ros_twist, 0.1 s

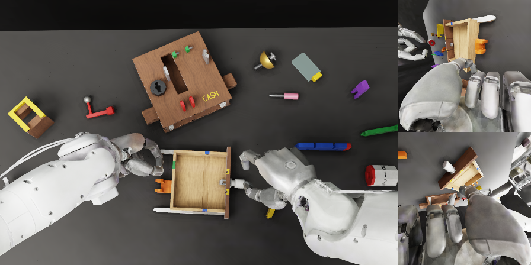R 372 -116 110, 8 40 -92, -99 9 -4, 23, tips -48 -77 194, -44 -106 193, -23 -75 100, -5 -78 94, 15 -85 83. L 420 56 44, -43 -59 -68, 74 21 -64, 0, tips -34 93 187, -35 98 186, -17 77 102, 2 78 96, 21 80 84. Camera 260 -6 1026, 23 -3 -97, -11 -99 0

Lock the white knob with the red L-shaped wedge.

right_twist: {linear: {x: 0.022, y: -0.030, z: -0.028}, angular: {x: -0.06, y: -0.35, z: 0.72}}
right_gripper: {position: 0.021}
right_thumb: {thumb_x: 0.000, thumb_y: 0.000, thumb_z: 0.000}
right_index: {index_x: 0.000, index_y: 0.000, index_z: 0.000}
right_middle: {middle_x: 0.000, middle_y: 0.000, middle_z: 0.000}
right_ring: {ring_x: 0.000, ring_y: 0.000, ring_z: 0.000}
right_little: {little_x: 0.000, little_y: 0.000, little_z: 0.000}
left_twist: {linear: {x: 0.000, y: 0.000, z: 0.000}, angular: {x: 0.00, y: 0.00, z: 0.00}}
left_gripper: {position: 0.000}
left_thumb: {thumb_x: 0.000, thumb_y: 0.000, thumb_z: 0.000}
left_index: {index_x: 0.000, index_y: 0.000, index_z: 0.000}
left_middle: {middle_x: 0.000, middle_y: 0.000, middle_z: 0.000}
left_ring: {ring_x: 0.000, ring_y: 0.000, ring_z: 0.000}
left_little: {little_x: 0.000, little_y: 0.000, little_z: 0.000}
